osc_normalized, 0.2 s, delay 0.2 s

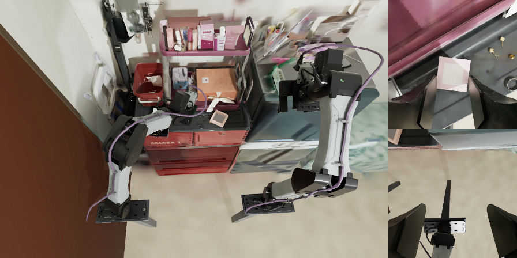R 271 -350 302, 47 -2 -88, -2 -100 1, 87. L 426 24 18, 59 -35 -73, -51 -86 0, 44. Camera -122 24 923, 47 -3 -88, -5 -100 1

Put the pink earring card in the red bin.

[0.000, 0.000, 0.000, 0.000, 0.000, 0.000, -1.00, -0.026, 0.011, 0.232, -0.059, -0.097, 0.009, 0.24]
